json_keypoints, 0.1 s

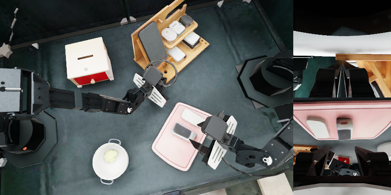R -138 -122 82, 49 51 -70, -71 71 2, 52. L 90 -81 23, 48 -77 -41, 85 53 -1, 0. Camera -181 22 665, 32 -3 -95, -22 -97 -5
{"right": {"points": [-197.3, -183.4, 166.3, -112.6, -147.3, 81.4, -163.5, -96.5, 82.7]}, "left": {"points": [32.1, 12.2, 72.3, 98.0, -75.5, 22.7, 81.0, -86.1, 22.9]}}

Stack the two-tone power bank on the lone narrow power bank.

{"right": {"points": [-200.6, -181.3, 160.9, -116.1, -145.3, 75.5, -168.2, -94.2, 76.7]}, "left": {"points": [33.7, 19.6, 54.7, 99.5, -64.7, -0.6, 82.6, -75.5, -0.7]}}
